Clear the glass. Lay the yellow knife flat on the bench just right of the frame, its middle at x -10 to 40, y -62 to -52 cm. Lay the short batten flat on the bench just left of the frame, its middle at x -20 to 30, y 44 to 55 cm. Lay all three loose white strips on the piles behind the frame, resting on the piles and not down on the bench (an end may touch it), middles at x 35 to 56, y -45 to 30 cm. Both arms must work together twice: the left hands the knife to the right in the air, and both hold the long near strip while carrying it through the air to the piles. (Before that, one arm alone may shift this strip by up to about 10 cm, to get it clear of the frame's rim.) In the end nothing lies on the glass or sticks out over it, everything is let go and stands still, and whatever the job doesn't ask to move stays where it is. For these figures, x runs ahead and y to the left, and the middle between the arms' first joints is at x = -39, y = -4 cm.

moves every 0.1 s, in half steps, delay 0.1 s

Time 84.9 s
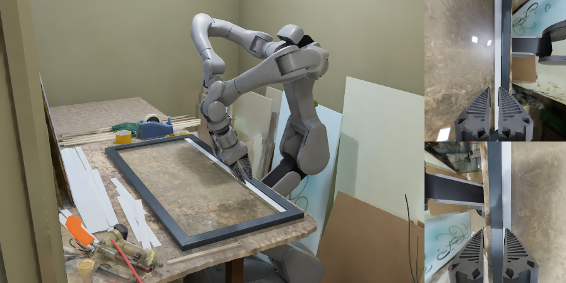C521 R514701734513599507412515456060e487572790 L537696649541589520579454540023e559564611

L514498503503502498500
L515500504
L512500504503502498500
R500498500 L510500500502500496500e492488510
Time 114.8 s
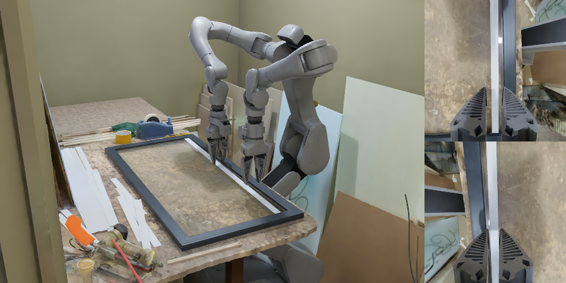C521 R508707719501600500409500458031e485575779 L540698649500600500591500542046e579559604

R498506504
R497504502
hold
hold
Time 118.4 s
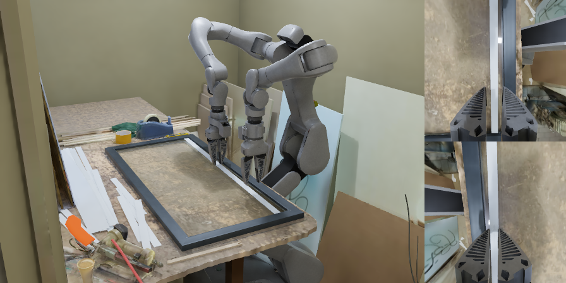C521 R507707720500600500409500458022e485575779 L540699650500600500591500542046e578558605

R500486500 L499522498e480492509
R502484499 L496520498e477486513
R503486501 L491510497
R504486502 L493510497
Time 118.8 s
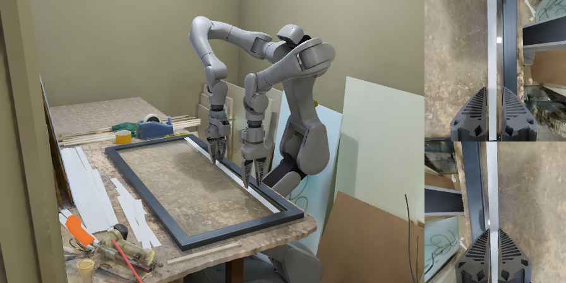C521 R507706719500600500409500458022e485574779 L540702650500600500591500542046e575558606

R504486502 L497512499
R504488502 L497514499
R502490503 L499510498e487490509
R504490502 L497508499e488486511
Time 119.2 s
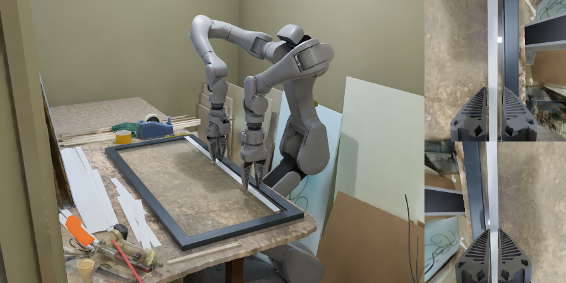C521 R507704719500600500409500458022e486573779 L541705650501600500591499542046e573559606

R504490502 L492504498
R504492502 L496502498500500500495
R504494502 L500502500500500500495
R504496502 L499500498500500500490
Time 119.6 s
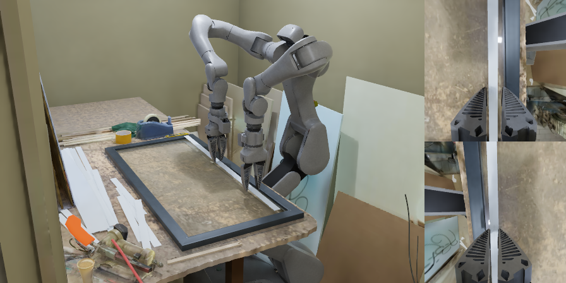C521 R507703719500600500409500458022e486572779 L540705649501600500591499542039e572557607

R504496502 L497500499500500500490
R504496502 L497500499500500500490
R501496502 L497500499499500503490
L500500500501500502490
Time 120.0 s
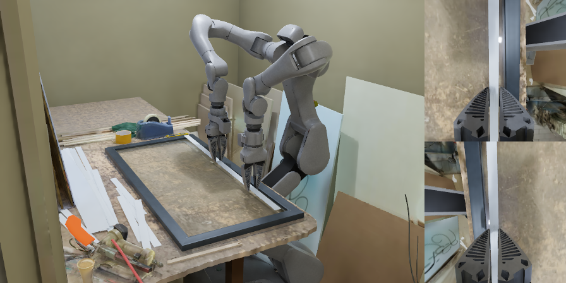C521 R507703720500600500409500458022e486572779 L540705649500600500591500542024e572557607

L502500499500500500490
L497500499500500500495
L499500498500500500495
L502500499500500500495
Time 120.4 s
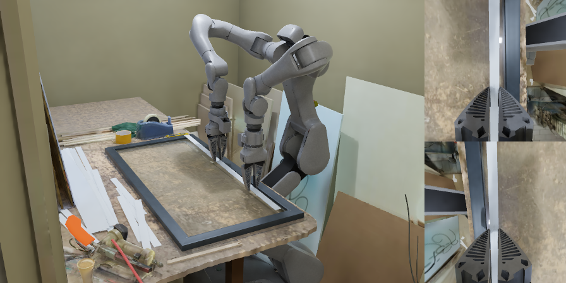C521 R507703720500600500409500458022e486572779 L540705650500600500591500542023e572557607

L500500500500500500505
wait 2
R500500500500500500514
R500500500500500500508
hold
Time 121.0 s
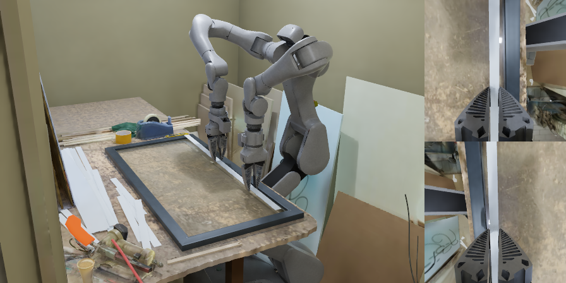C521 R507703720500600500409500458031e486572779 L540705650500600500591500542023e572557607

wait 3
L502496499
L502492499
L499490498
L500490500
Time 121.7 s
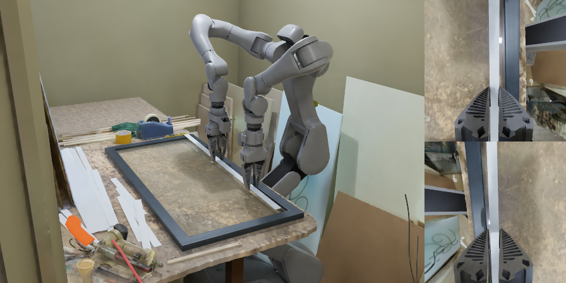C521 R507703720500600500409500458030e486572779 L540704649500600500591500542023e573557607

R500500500500500500495 L502494499
R500500500500500500495 Le496490505
R500500500500500500490 Le495492506
R500500500500500500490 L497498502
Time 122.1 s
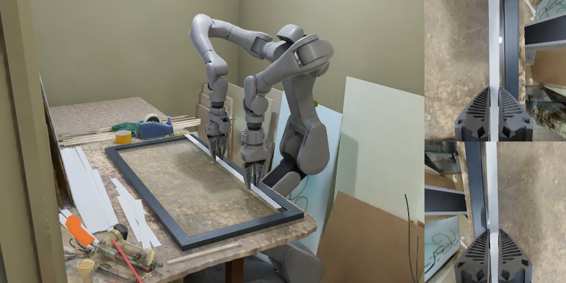C521 R507703720500600500409500458023e486572779 L540703649500600500591500542023e573556607

R500500500500500500490 L498498504
R500500500500500500495 L498500504
R500500500500500500495
R500500500500500500495
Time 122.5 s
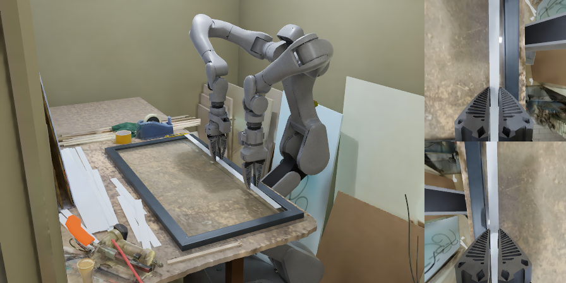C521 R507703720500600500409500458023e486572780 L540703649501600500591499542023e573555608

R500500500500500500505
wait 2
R495498496 L493496500
R488494493 L488492496
R472484488 L470484489
R456476482 L454476483
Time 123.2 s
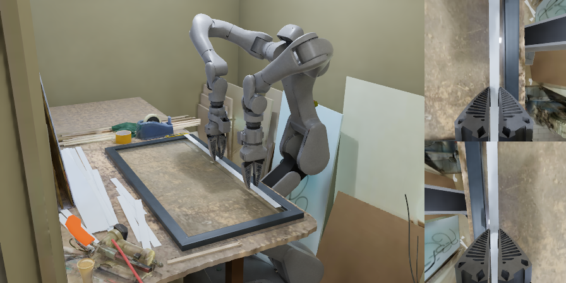C521 R504701719501600500410501457023e486571780 L537701648502600501591498542023e572553609

R446474478 L442474479
R445476480498502504500 L440476480498500504500
R442484479497502507500 L438484480496502508500
R442490482496502508500 L437492482494502509500
